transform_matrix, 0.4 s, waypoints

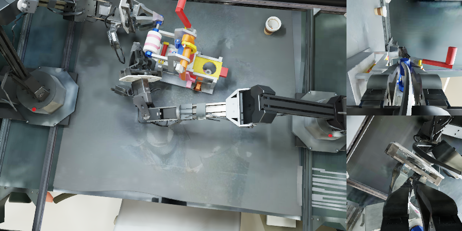R 162 165 134, 95 30 10, -26 59 76, 0. L 237 100 162, -14 -99 -1, 1 -1 100, 11. Camera -196 22 919, 19 1 -98, 9 -100 1
right matrix: -0.168 -0.263 0.950 0.162 0.749 0.592 0.297 0.165 -0.641 0.761 0.098 0.134; gripper: 0.000
left matrix: 0.990 0.007 -0.144 0.237 -0.144 -0.007 -0.990 0.100 -0.008 1.000 -0.006 0.162; gripper: 0.011

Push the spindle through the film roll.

right matrix: -0.169 -0.263 0.950 0.162 0.750 0.591 0.297 0.165 -0.640 0.763 0.097 0.134
left matrix: 0.987 0.001 -0.158 0.221 -0.158 -0.007 -0.987 0.102 -0.002 1.000 -0.007 0.164; gripper: 0.009
